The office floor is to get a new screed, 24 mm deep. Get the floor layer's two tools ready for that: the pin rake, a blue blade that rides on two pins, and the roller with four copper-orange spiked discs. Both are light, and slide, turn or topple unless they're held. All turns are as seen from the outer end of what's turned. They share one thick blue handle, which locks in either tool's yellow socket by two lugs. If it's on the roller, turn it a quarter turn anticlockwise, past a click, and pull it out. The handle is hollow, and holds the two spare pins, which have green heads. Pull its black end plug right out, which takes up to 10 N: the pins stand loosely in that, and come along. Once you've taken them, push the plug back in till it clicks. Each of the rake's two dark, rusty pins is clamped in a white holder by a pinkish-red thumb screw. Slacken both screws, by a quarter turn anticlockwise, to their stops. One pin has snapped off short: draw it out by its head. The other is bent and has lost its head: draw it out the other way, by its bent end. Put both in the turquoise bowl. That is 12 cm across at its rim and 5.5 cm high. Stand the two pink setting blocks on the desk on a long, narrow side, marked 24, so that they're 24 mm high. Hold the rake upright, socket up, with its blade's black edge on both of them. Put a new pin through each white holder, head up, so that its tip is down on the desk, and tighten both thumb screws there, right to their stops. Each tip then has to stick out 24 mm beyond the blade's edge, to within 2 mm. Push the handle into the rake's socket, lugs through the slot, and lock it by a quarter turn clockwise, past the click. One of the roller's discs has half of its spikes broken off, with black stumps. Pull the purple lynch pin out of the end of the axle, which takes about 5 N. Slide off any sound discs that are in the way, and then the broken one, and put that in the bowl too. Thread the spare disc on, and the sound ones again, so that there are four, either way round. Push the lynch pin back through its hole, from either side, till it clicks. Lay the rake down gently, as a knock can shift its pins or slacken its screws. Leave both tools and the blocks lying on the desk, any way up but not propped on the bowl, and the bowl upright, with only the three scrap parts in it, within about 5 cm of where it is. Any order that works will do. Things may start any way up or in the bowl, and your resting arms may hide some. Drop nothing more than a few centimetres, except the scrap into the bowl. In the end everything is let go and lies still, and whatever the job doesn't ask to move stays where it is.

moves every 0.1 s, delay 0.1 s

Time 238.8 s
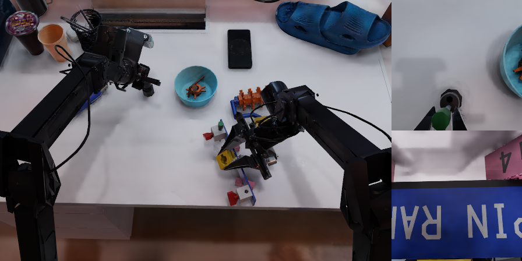C563 R515693326425561473534500406034 L464690387524581553592499460012

L501499501501501500494
L501490500
L501481499
L501469499
L500461498
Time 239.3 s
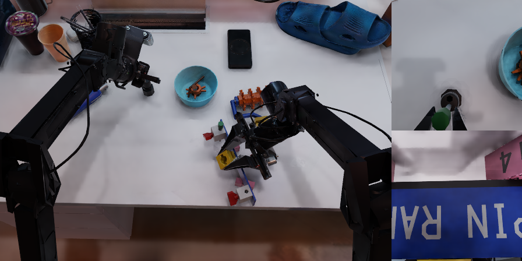C563 R515693326425561473534500406034 L464685387524581554592499460012

L500458497
L500459496
L509469486499503500490
L518481475498505500490
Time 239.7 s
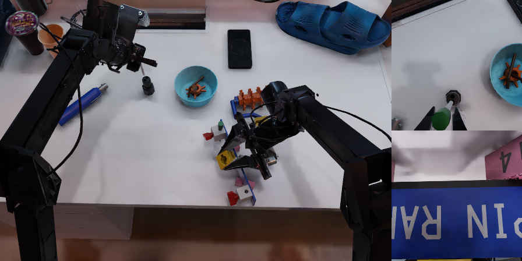C563 R515693326425561473534500406034 L464669387525579556591500459012

L519490474497505500490
L521487475500506500490
L522488473500506499490
L523488471501506499490
